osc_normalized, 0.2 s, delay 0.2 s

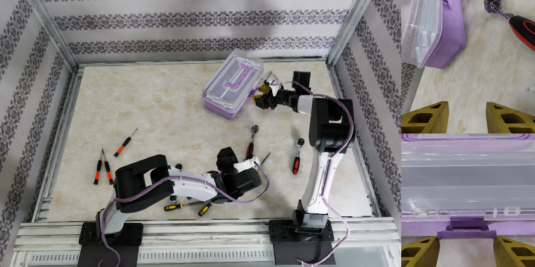R 514 -216 71, 51 75 -43, 82 -57 -1, 45. L 250 -90 76, 91 -11 -41, -42 -41 -81, 29. Camera -170 2 965, 49 1 -87, -1 -100 -2

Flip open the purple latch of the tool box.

[-0.022, 0.053, -0.015, 0.139, -0.043, 0.162, 0.27, 0.061, 0.047, 0.031, 0.071, -0.192, -0.042, 0.37]
